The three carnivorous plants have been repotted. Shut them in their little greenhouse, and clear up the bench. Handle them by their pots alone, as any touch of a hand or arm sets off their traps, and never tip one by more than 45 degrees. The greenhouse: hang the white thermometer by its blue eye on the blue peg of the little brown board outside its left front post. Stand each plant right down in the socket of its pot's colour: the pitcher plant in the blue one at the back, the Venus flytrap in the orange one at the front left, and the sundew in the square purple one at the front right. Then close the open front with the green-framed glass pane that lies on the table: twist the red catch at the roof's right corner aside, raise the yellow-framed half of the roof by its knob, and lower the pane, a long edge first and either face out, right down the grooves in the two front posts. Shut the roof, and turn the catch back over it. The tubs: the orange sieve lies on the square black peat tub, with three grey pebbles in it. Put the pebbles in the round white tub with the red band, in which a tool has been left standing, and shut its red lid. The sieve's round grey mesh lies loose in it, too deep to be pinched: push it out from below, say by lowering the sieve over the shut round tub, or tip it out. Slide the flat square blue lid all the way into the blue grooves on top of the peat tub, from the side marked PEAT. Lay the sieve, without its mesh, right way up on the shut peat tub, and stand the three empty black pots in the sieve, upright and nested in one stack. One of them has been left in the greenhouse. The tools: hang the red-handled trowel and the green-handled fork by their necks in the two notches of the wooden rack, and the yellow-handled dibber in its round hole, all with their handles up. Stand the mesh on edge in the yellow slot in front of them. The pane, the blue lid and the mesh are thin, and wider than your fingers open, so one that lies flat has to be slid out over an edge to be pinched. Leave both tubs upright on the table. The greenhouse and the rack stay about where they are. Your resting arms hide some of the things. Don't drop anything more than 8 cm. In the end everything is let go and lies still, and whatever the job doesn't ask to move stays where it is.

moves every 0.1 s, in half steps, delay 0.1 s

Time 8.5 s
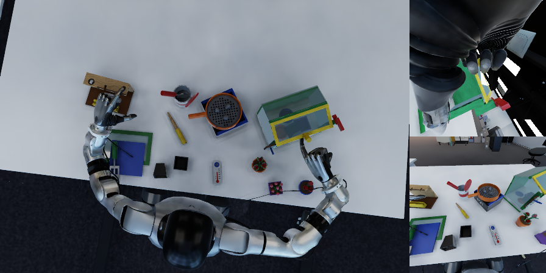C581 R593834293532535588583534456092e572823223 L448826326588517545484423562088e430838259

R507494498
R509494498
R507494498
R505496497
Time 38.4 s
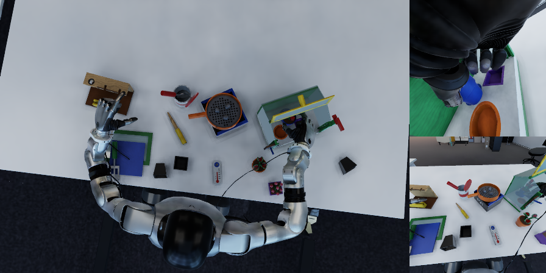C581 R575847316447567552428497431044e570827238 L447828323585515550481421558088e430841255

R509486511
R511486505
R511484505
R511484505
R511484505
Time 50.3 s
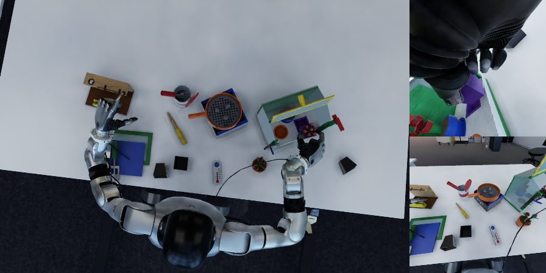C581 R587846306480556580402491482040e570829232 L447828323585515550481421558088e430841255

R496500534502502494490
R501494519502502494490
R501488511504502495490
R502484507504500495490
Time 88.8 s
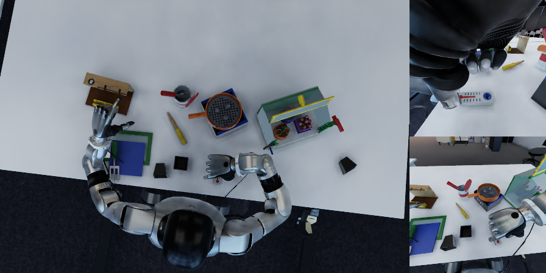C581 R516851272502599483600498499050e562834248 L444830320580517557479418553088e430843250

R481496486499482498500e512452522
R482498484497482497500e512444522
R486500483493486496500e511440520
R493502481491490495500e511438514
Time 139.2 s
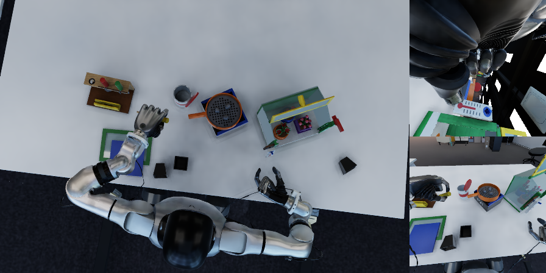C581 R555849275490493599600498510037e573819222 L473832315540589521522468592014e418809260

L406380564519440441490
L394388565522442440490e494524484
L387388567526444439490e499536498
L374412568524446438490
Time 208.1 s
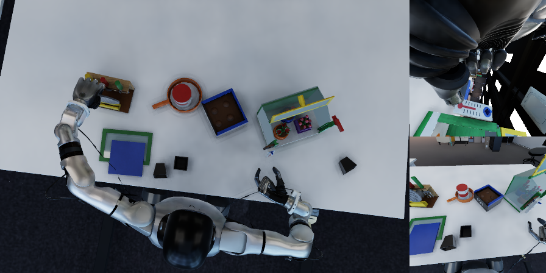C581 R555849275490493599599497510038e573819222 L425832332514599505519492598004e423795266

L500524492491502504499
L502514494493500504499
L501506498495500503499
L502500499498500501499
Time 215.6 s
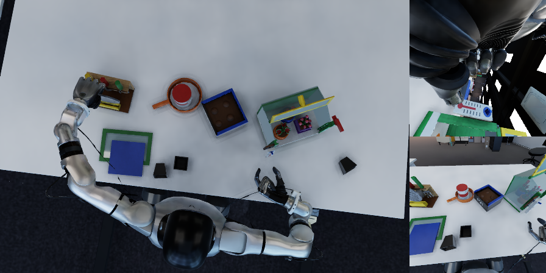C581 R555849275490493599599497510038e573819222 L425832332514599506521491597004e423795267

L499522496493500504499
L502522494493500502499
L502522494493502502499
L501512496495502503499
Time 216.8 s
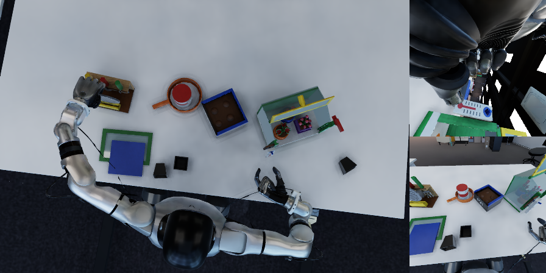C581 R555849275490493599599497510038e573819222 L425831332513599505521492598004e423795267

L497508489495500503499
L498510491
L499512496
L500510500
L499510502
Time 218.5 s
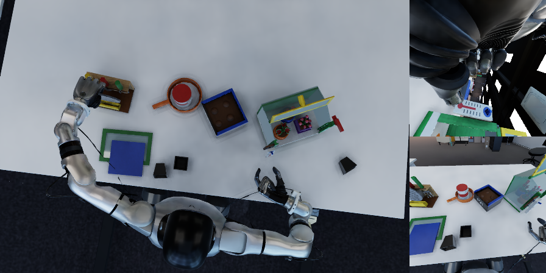C581 R555849275490493599599497510038e573819222 L425832333514599507521490597004e423796267

L500522494491500502499
L498524493491500504499
L499514496495502503499
L501504498498502501499
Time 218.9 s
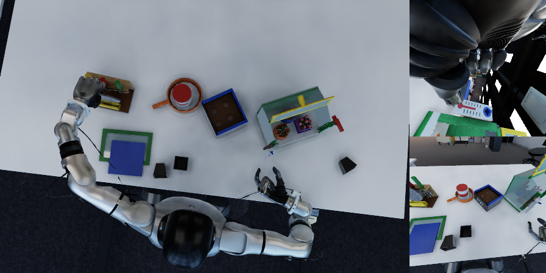C581 R555849275490493599599497510038e573819222 L425832333514599506521491597004e424796267

L501498498
L500492500500500500499
L500492500
L499494502
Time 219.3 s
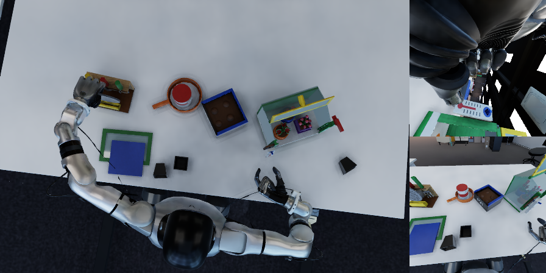C581 R555849275490493599599497510038e573819222 L425831333514599506521492597004e424796267

hold
hold
hold
hold
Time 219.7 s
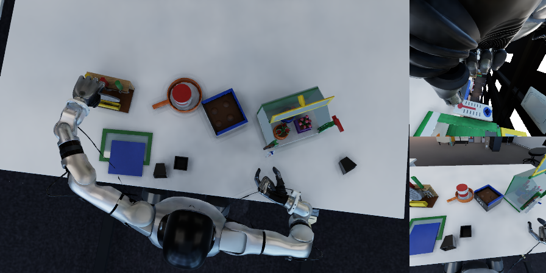C581 R555849275490493599599497510038e573819222 L425830333514599506521491597004e424795267

L499502496
L500502494
L500504492502500499499
L500504494
L496504493
L496506491501502502499
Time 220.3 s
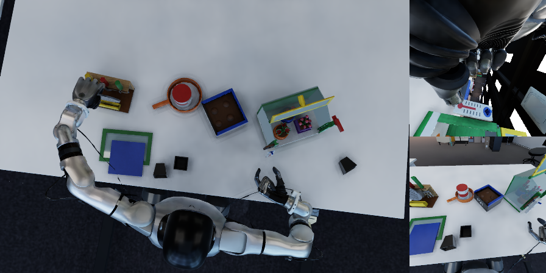C581 R555849275490493599599497510038e573819222 L425830332516598508521489597004e423795265

L495506490
L496506491
L498508491500500500499
L496508491
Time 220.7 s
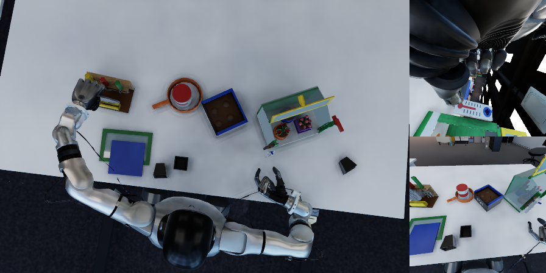C581 R555849275490493599599497510038e573819222 L425830331515598509522487597004e422794264

L498506493
L499506496
L499506498
L497504497
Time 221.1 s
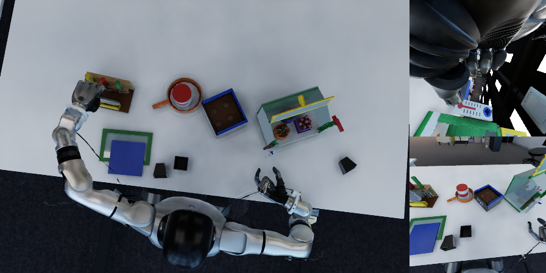C581 R555849275490493599599497510038e573819222 L425830330516598510521487597004e422794263

L497504497
L499504498
hold
hold
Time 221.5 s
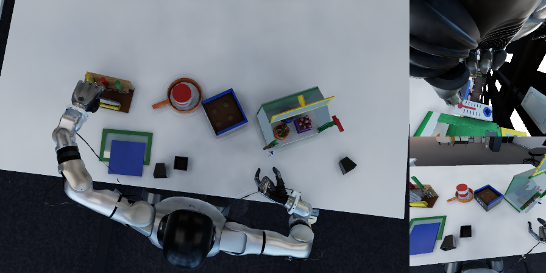C581 R555849275490493599599497510038e573819222 L425831330515598509521487597004e422794263

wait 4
L499500502
L499502502498502501499
L499502502496502501499
L499500502
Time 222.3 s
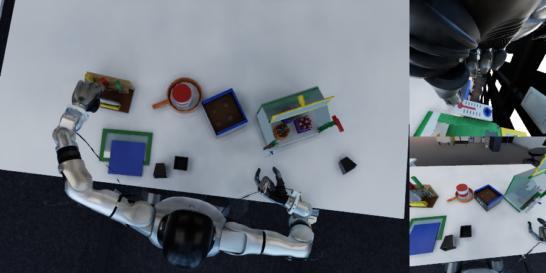C581 R555849275490493599599497510038e573819222 L424831330515599508522488597004e422794263

L501500502496500501499
L503502503
L504504501
L502506501
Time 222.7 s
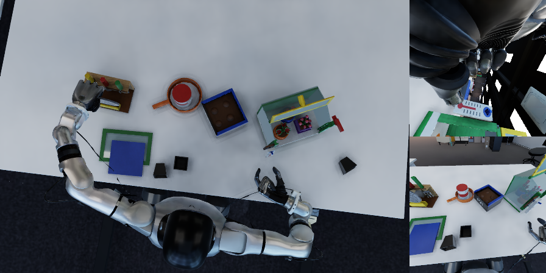C581 R555849275490493599599497510038e573819222 L424832330514599506522491597004e422795264

L502508501
L502506501
L502504501
hold
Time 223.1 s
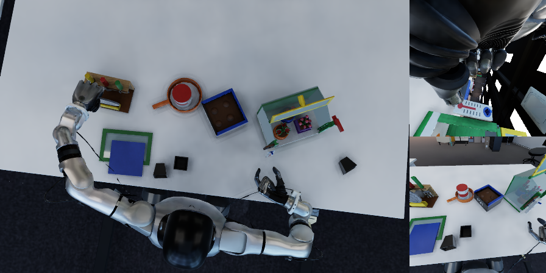C581 R555849275490493599599497510038e573819222 L424833330514599506522491597004e422795264

hold
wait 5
L501500502
L501502502498500499499
hold
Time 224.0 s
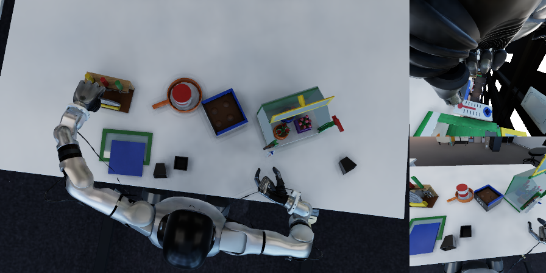C581 R555849275490493599599497510038e573819222 L425833330514599505522492597004e422795265

L497500503498498499499
L499498504496498499499
L499500504
L499500502498500499499
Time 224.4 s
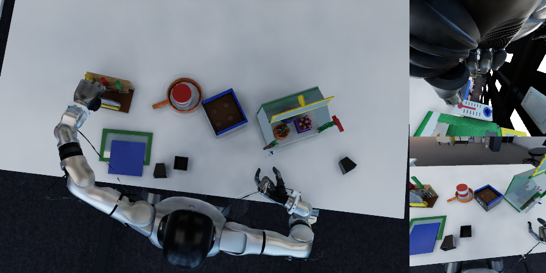C581 R555849275490493599599497510038e573819222 L425834330514599503522494597004e423796266

L497502503498500499499
L499506504496500501499
L499506504
L499506504498498499499
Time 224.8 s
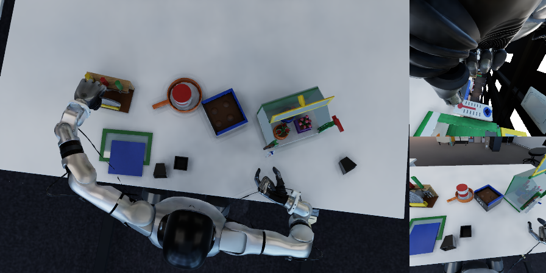C581 R555849275490493599599497510038e573819222 L425835331513599501523496597004e424797268

L498504501
hold
hold
hold
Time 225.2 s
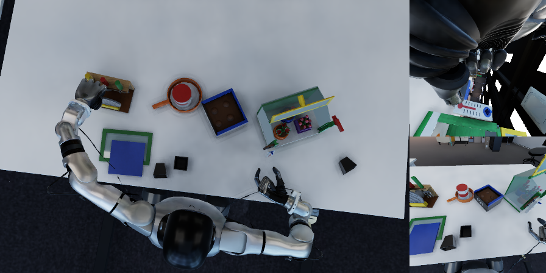C581 R555849275490493599599497510038e573819222 L425836331513599500523497597004e424797268

hold
hold
L499504502
L499510502
L499514502
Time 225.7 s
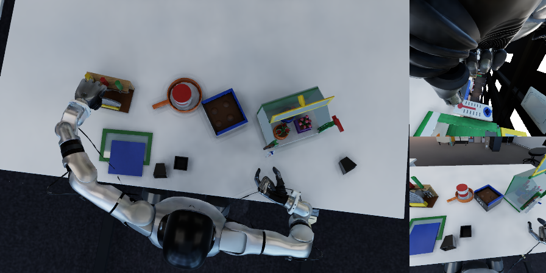C581 R555849275490493599599497510038e573819222 L425836331513599500522497597004e424797268

L499514502
L499508502
hold
L499504502499500502525
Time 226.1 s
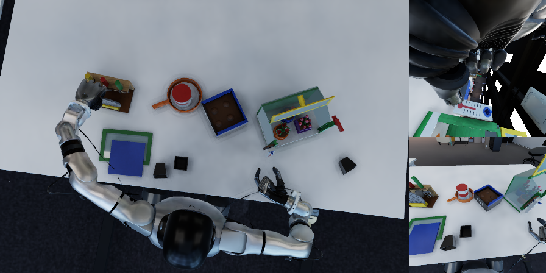C581 R555849275490493599599497510038e573819222 L425838331514599500522497597004e424798268

L499504502499500502525
L500504500498500501515
hold
hold
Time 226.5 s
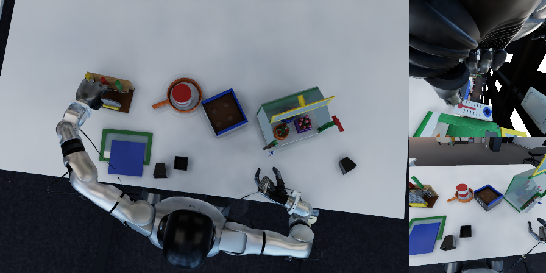C581 R555849275490493599599497510038e573819222 L425838331514599500522497597020e424798269

hold
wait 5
L506482500
L511464497
L518450495
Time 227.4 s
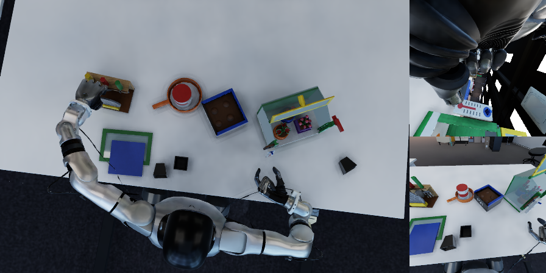C581 R555849275490493599599497510038e573819222 L425837331513599499522498598020e424797268

L519448493
L519456499503500503500
L522464504507498504500
L529462515520492510500
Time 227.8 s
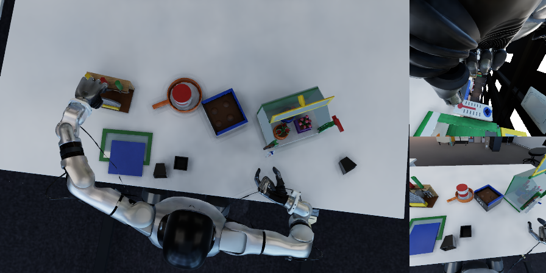C581 R555849275490493599599497510038e573819222 L427828331512599501521496598020e423793265

L538456526529488515500
L551452533536484519500
L553452538539482517500
L561452541542480514500
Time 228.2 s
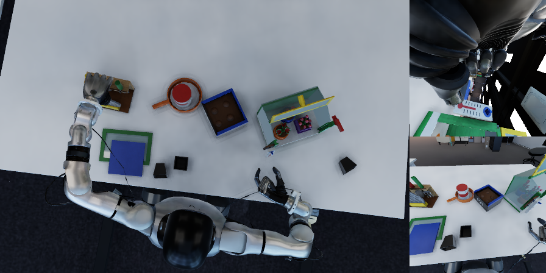C581 R555849275490493599599497510038e573819222 L434821335504598518514482597020e423790262

L567452542545480511500
L571456542543480502509
L574462538541480495509
L578478531534480483510
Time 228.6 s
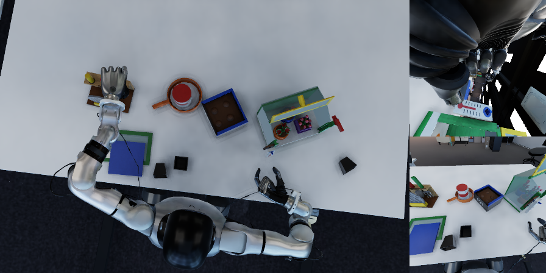C581 R555849275490493599599497510038e573819222 L445816342496592539504461592025e426790267

L578494525526480474508
L570514510517480463510
L565526500508480457508
L554540480498480449510
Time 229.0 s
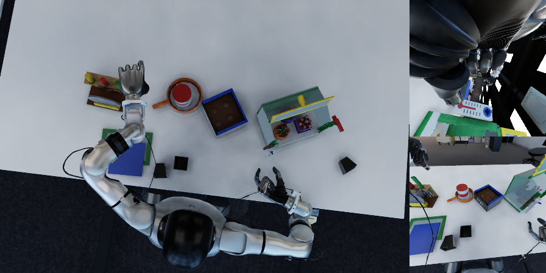C581 R555849275490493599599497510038e573819222 L458819346505587549485452587035e432794276

L543548467491478445508
L526556445485478446507e489574503
L515554434484478447505e480582490
L496548420484476454500
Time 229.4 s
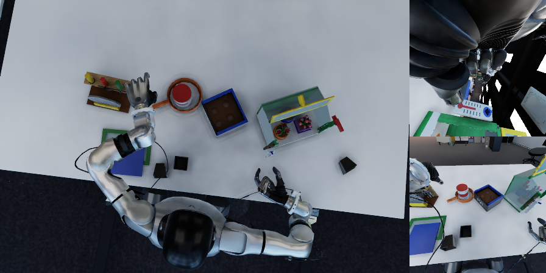C581 R555849275490493599599497510038e573819222 L463834338524588541459471587043e433805278

L485536414487476459500
L473526415491478468500
L466512423497478474500e464544446
L457510419497478480500
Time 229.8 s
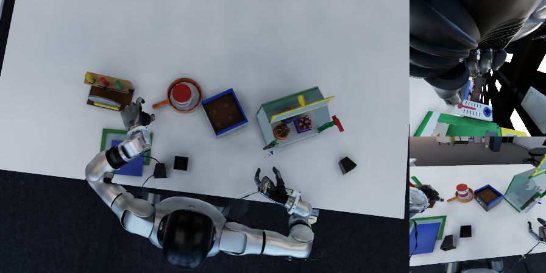C581 R555849275490493599599497510038e573819222 L458846322537586534440494580044e427821271

L453518409494478484500
L453512411500480487500
L453506420502482492500e450460406
L462496437507486496500e461450418
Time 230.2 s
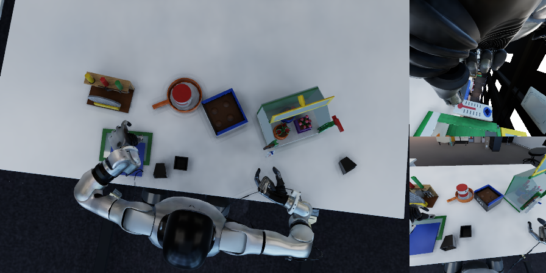C581 R555849275490493599599497510038e573819222 L447853305538587533427506569044e419823256

L470492452511490497500
L483492466512494495500
L480486475513494500500
L486486483510498501500
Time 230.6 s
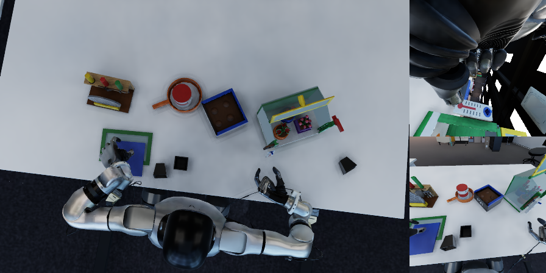C581 R555849275490493599599497510038e573819222 L440855295536586536421507561044e414817243

L489488488508498502500
L497488497508502502500
L501492498506502502500
L502494499505504504500
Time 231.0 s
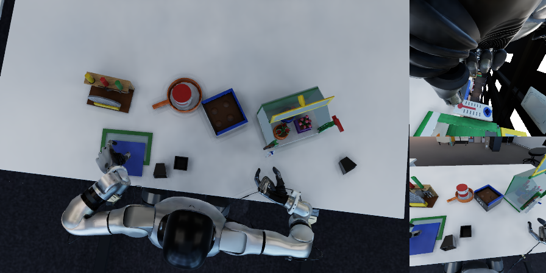C581 R555849275490493599599497510038e573819222 L438854293536585539420506559044e414817239

L502496499e498488499
L502496499e498488499
L502498499
hold
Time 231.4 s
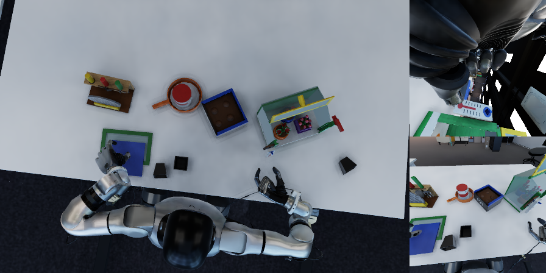C581 R555849275490493599599497510038e573819222 L438853293535585540420504560044e413816238

hold
hold
hold
hold
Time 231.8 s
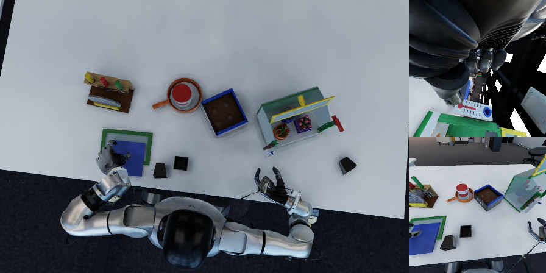C581 R555849275490493599599497510038e573819222 L438853292535585540421504561044e414817238

hold
L500516500
L500534500
L499540496496498499500
L498534493494498500500
L499528489492498500500
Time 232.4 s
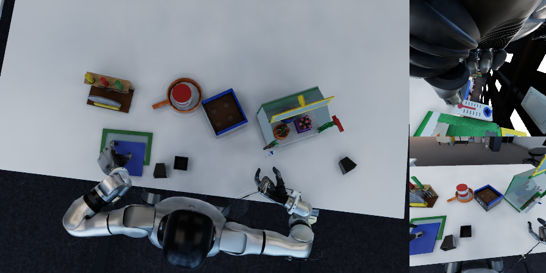C581 R555849275490493599599497510038e573819222 L438858292535585540421504561044e414819237

L499524489492500498500
L498518491492500498500
L500514492492500498500
L488516476490498499500
